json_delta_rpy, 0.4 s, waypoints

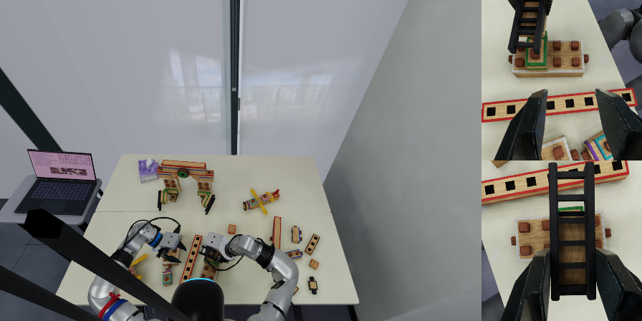R 272 -11 120, 14 51 -85, 94 -35 -5, 31. L 267 115 147, -21 -68 -70, -95 30 0, 40. Camera -62 -68 1000, 68 -4 -73, -3 -100 2

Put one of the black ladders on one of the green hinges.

{"right": {"position": {"x": 6.4, "y": 12.8, "z": -9.5}, "rotation": {"roll": -2.5, "pitch": -1.2, "yaw": 2.6}, "grip": 0.00}, "left": {"position": {"x": 0.0, "y": 0.1, "z": 0.2}}}
